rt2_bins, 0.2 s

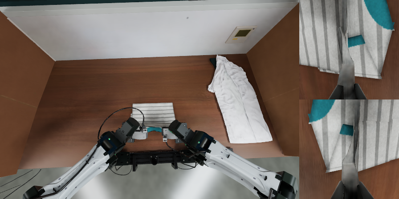R 153 -124 93, 40 13 -91, 92 1 40, 11. L 165 120 102, 39 -19 -90, -91 6 -41, 11. Camera 62 26 804, 37 -1 -93, -4 -100 -1

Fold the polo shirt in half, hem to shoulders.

0 124 128 124 129 128 129 255 124 128 124 128 128 128 255
